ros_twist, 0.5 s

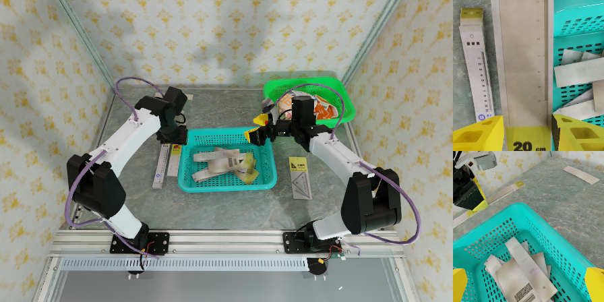R 352 -92 212, 30 88 -36, 84 -42 -34, 93. L 329 180 156, 21 -1 -98, -6 -100 0, 34. Camera -112 3 855, 50 -1 -87, 0 -100 0

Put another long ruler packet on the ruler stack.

right_twist: {linear: {x: -0.011, y: 0.063, z: -0.010}, angular: {x: -0.50, y: -0.16, z: 0.37}}
right_gripper: {position: 0.092}
left_twist: {linear: {x: 0.008, y: 0.090, z: -0.046}, angular: {x: 0.01, y: 0.06, z: -0.01}}
left_gripper: {position: 0.029}
